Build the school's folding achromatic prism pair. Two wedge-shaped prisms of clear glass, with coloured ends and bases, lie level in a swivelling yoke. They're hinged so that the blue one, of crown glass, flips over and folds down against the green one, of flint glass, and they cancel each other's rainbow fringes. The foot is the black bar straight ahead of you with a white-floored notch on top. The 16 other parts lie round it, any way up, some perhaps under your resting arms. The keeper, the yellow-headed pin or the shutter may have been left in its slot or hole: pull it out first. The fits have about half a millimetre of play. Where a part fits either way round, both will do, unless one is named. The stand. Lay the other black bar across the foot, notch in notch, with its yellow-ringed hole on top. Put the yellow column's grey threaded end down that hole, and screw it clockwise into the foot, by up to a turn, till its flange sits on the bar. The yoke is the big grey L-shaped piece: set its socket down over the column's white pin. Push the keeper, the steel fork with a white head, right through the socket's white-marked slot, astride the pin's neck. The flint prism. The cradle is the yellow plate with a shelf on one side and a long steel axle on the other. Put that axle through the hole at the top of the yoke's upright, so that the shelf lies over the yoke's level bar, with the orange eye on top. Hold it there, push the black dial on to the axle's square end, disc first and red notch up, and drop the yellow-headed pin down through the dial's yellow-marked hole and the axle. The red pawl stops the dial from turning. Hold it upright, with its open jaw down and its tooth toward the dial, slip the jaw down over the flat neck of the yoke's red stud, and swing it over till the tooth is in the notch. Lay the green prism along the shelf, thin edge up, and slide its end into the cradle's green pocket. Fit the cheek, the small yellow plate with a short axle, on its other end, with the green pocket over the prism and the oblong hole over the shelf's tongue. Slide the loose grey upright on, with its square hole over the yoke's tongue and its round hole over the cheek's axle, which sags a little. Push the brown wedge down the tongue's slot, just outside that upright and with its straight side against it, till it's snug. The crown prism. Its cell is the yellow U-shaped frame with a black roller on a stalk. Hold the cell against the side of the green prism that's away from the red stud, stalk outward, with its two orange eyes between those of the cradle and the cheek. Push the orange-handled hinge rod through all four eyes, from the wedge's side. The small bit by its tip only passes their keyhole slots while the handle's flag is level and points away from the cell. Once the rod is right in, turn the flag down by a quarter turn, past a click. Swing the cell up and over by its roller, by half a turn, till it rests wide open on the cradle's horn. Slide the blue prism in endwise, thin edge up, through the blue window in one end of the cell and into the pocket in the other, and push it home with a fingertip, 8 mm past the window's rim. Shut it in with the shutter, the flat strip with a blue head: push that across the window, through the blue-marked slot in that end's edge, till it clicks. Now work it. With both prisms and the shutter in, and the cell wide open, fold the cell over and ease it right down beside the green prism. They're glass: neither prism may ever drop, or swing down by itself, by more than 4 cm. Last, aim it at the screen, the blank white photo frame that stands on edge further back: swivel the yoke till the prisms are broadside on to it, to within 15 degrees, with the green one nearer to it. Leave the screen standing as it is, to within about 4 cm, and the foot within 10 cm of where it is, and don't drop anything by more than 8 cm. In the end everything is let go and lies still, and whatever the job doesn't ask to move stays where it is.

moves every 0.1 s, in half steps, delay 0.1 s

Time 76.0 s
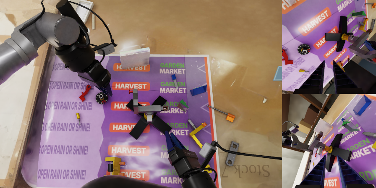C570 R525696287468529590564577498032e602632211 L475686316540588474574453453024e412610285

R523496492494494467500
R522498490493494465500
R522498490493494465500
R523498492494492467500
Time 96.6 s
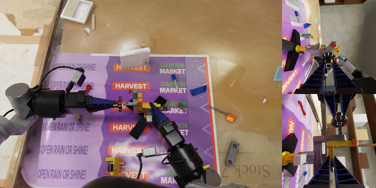C570 R507679307443499582501400500011e591639225 L484672304600500507500400499022e395640249

hold
L508502499500498500490
L512500498502496502490
L511498496
L510498500
L513498502
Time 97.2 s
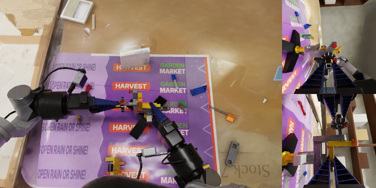C570 R507679307443499582501400500011e591639225 L486672304600501508501400499022e395640248

L512500500
L512502498
L514502497
L514502497
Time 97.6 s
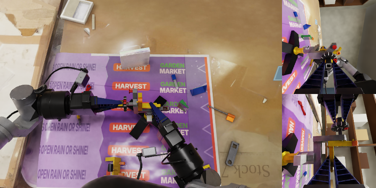C570 R507679307443499582501400500011e591639225 L488672304600501509501400498022e395641248

L514502497
L516502499
L512502498
L512502498
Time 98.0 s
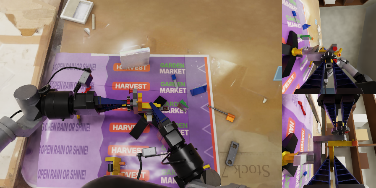C570 R507679307443499582501400500011e591639225 L490672305600501509501400498022e396642248

L514502497
L512502498
L510502498
L510502498
